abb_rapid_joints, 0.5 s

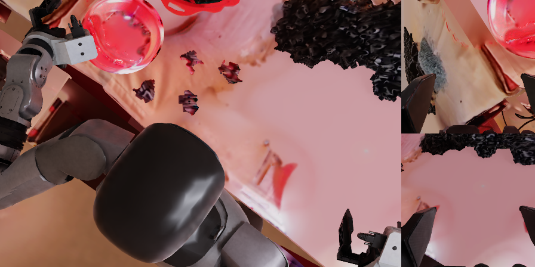R joints 14 -37 -65 -48 10 79 85, 170 -267 189, 72 36 -59, 39 -92 -8, 81. L joints 49 36 46 -34 19 11 -35, 143 381 123, 71 34 -62, -48 -41 -77, 81. Camera -13 -57 1072, 14 11 -98, 61 -80 0
T_ROB_R: MoveAbsJ [14.0,-37.2,-64.6,-48.2,10.2,79.1,85.5], vmax, fine, tool0;
T_ROB_R: g_MoveTo 81.4;
T_ROB_L: MoveAbsJ [49.2,36.3,46.5,-34.2,19.4,10.7,-34.8], vmax, fine, tool0;
T_ROB_L: g_MoveTo 81.4;

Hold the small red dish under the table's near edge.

T_ROB_L: MoveAbsJ [62.6,34.5,37.2,-28.8,35.4,-16.1,-16.6], vmax, fine, tool0;
